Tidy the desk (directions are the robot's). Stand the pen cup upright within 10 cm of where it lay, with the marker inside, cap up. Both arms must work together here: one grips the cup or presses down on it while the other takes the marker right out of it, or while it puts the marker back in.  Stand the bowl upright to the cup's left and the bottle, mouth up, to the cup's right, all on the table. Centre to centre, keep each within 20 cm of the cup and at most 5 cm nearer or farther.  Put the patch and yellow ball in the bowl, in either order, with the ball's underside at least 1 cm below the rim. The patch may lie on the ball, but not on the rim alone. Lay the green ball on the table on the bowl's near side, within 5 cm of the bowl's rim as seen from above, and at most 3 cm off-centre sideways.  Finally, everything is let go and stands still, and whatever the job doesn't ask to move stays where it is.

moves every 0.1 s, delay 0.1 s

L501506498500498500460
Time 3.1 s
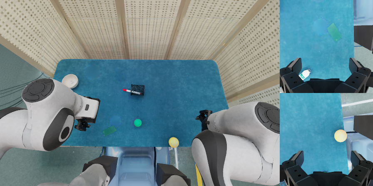C569 R570646264498600500484500401085e554564146 L443649278500600499490499401085e430564161

L502512496500495500460
L505531492500488500460
L507549489500483500460
L509570487501477500463
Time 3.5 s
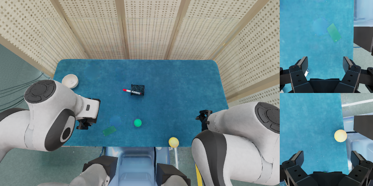C569 R570646264498600500484500401085e554564146 L444654277500600499497499400054e430563162

L509583486501474500472
L507591486501472500481
L505593487501471500490
L503586490500473500500
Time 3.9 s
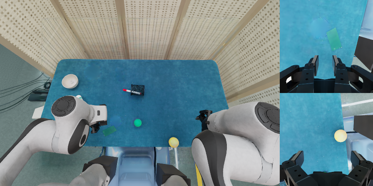C569 R570646264498600500484500401085e554564146 L447674274500600500519500402026e433561167

L502580492500475501500
L501561496500480500500
L501546498499485500500
L501527500499490500500
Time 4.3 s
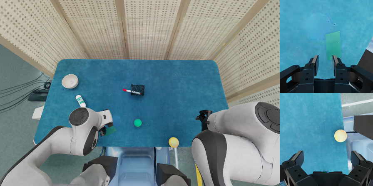C569 R570646264498600500484500401085e554564146 L448695271500600500539500408026e436557183

L501515502500494500500
L501506503501496500500
L501502504502497500500
L500501503502497500500
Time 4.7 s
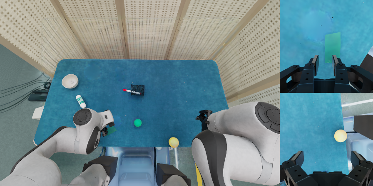C569 R570646264498600500484500401085e554564146 L448700271500600499544499410026e437556191

L500502502
L500502501
L500502500
L500502499
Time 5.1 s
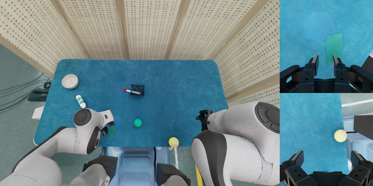C569 R570646264498600500484500401085e554564146 L448700272500600500546500411026e438556191

L500502499
hold
hold
hold
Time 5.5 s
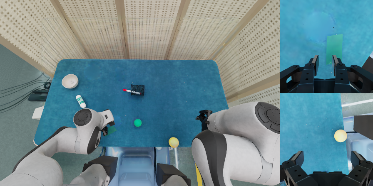C569 R570646264498600500484500401085e554564146 L448701272500600500546500411026e438556192

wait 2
L500504502
L500508505
L500519507
L500529508
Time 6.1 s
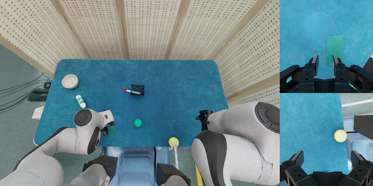C569 R570646264498600500484500401085e554564146 L448702272500600501546501411026e438556194

L500538506
L500544505
L501542504497501500500
L502538505497501500500
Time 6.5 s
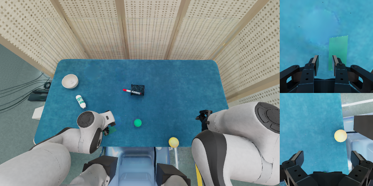C569 R570646264498600500484500401085e554564146 L447712272499600502547502412026e438557209

L502530506
L502523507
L499516503
L497511497
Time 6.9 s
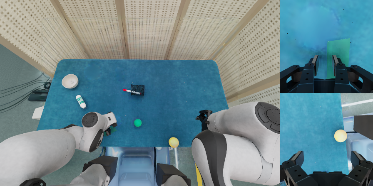C569 R570646264498600500484500401085e554564146 L448719272500600501546501411026e437559221

L497507497
L498504499
L499502499
L499502499
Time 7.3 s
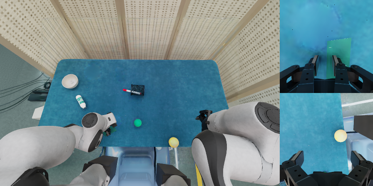C569 R570646264498600500484500401085e554564146 L448721272500600500547500412026e437560224

L499502499
L499502499
L499502499
L499502499
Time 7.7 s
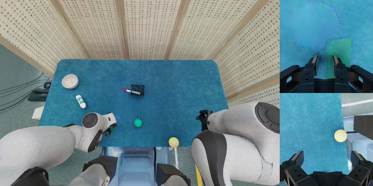C569 R570646264498600500484500401085e554564146 L448721272500600501546501411026e437560224

L499502499
L499502499
L499502499
L499502499
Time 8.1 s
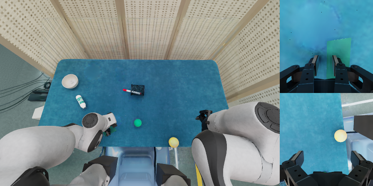C569 R570646264498600500484500401085e554564146 L447721272500600501546501411026e437560224

L499502499
L499502499
L499502499
L499502499
L499502499
L499502499
L499502499
L499502499
L499502499
R500500500500500500475 L499502499499500500474
R500500500500500500475 L499502499499500500474
R500500500500500500479 L499502499499500500477
R500500500500500500489 L497500502500499500486e499500500
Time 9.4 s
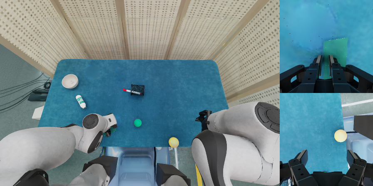C569 R570646264498600500484500401061e554564146 L448720270500600500545501411009e437560224

L497500503500499500491
L497500503500499500491
L497500503500499500491
L497500503
L497500503
L497500503
L497500503
L498500503
L498499503
L498499503
R493501502501498499500 L498499503
R486501504502495499500 L498499503
R466503509505488497500 L498495503
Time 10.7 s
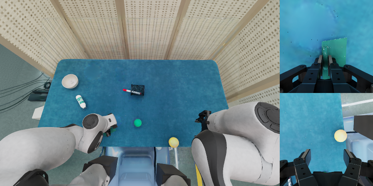C569 R569646264499600500484500401060e554564146 L448720270500600500545501411009e437560223

R449506513507481495500 L497492503
R429511517510474494500 L494480507500502500491
R417515518512470493500 L491468511500506500491
R412519518513468493500 L481453522500514500491
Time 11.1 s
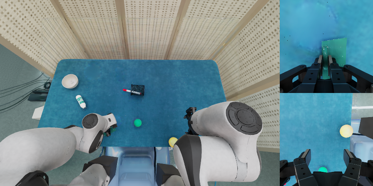C569 R555646269503600507503507400060e556564145 L448720271500600500545500411009e437559222

R411521518512467493500 L474440532501520500491
R412524519512467493500 L466434542502525500491
R413526521511467493500 L460433548502528500491
R413529523510467493500 L457438551501530500491
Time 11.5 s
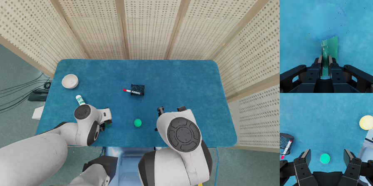C569 R527650274506597524536520409060e558563148 L441708280500600499529499404009e437556211

R414530525510467492500 L454445553500532500491
R413531526510466491500 L453453556500532500491
R411530528510466491500 L452459558499532500491
R409531529509467492500 L452466560499532500491
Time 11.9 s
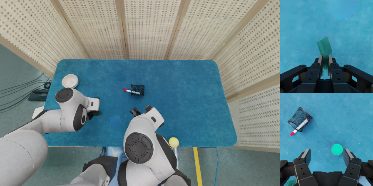C569 R502657279504592539566527430060e554559159 L427694295500600502500502400009e434556207

R408533530509468493500 L452472562498533500491
R408535532509469493500 L452477564498533500491
R411535530508470495500 L452481566497533500491
R431528525504478498500 L468486549497524500491
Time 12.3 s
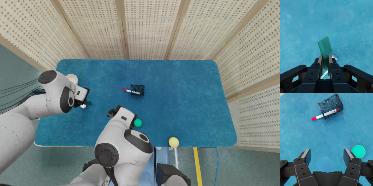C569 R477664285500586551589524460060e546557178 L411686312499600502470502405009e431557215

R427529525503478499500 L468488550498524499491
R422531526505475498500 L466488553498527499491
R413537527507472496500 L460488561498530498491
R407544527507471495500 L454489567498531498491
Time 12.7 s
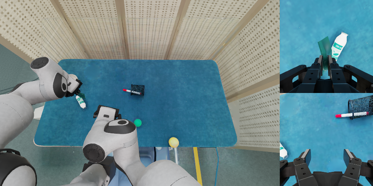C569 R458670291490581558597521488060e544560202 L399685326498600501448500415009e427562228

R405551528507470495500 L452495573498532497491
R406556529508470494500 L453500578499533496491
R410562529509469493500 L459510575499531496491
R412565529510469492500 L465517572499528495491
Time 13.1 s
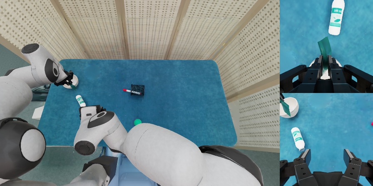C569 R432681296476576560597515521060e538572226 L382685343496600500425497434009e421571242

R421564527510470492500 L479525557500522494491
R428562525509472493500 L488530544500517494491
R444551520507478495500 L498530530500511494491
R457539516505483497500 L504527520501507495491
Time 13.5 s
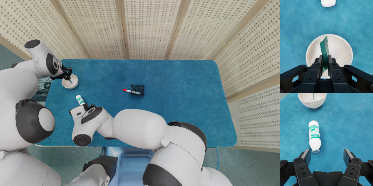C569 R412697301465572559588503548060e527590241 L372697356496600498413495450009e415584256

R472524511503489498500 L507519515502505495491
R481512508502493500500 L508512514503504495491
R488505505501496500500 L509502509504503496491
R491503503501497501500 L509496504504502496491
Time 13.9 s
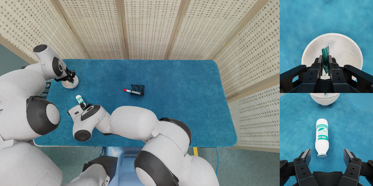C569 R405704304461572558583500556060e522600245 L372707357497600496412495453009e413590261

R493504501501497500500 L508494502504502496491
R494505500500497500500 L507493501504502496491
R495506500 L507492501503502496491
R497505500 L507492500503502496491
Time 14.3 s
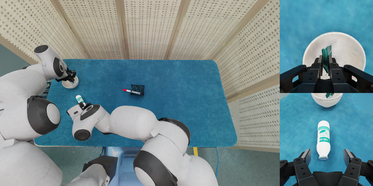C569 R404704304460571558582499558060e521601245 L372708358497600497412496453009e413591261

R498503501 L507492500503502496491
L507492500503502496491
L507491500502502496491
L506491499502501497491
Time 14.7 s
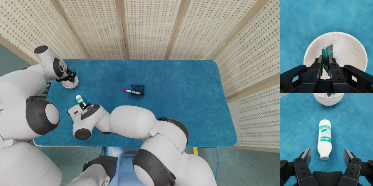C569 R403705305459571557581500559060e521602246 L373708358498600498411497454009e412591261

L505491499
L504492500
L503493501
L502495502
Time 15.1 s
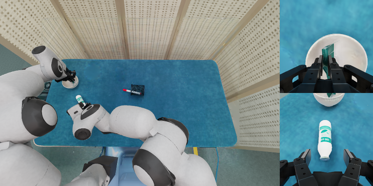C569 R403705305459571557581500559060e521602246 L373707358500600500411500455009e411589260

L501498502
hold
L500502501
L500502501
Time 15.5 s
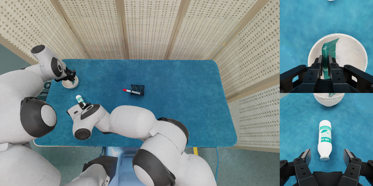C569 R403705305459571557581500559060e521602246 L374706358500600500411500455009e412589259

L499502501
L499502501
L499502501
L499501501
